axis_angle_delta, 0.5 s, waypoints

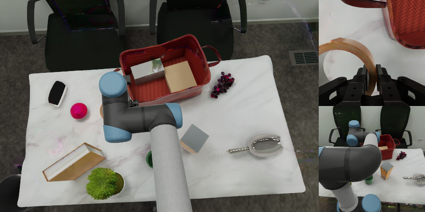R 473 139 199, 3 4 -100, 0 -100 -4, 11. Camera 205 34 1104, 28 -4 -96, -12 -99 1

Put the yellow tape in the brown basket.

position: 11.7 -12.3 3.6; rotation: -0.20 0.12 -0.97 4.7; gripper: 0.0
